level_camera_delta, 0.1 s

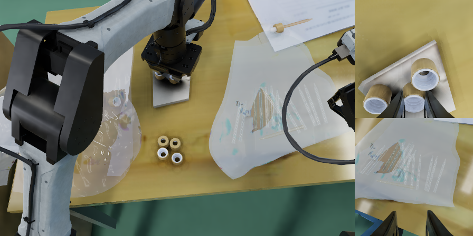R 225 506 231, -23 88 42, 88 1 47, 28. L -42 668 372, -1 100 -1, 92 0 -40, 20. Camera 700, -5 92 38, 100 5 0

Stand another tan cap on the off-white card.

R500500500500500500499 L499502498499500500493
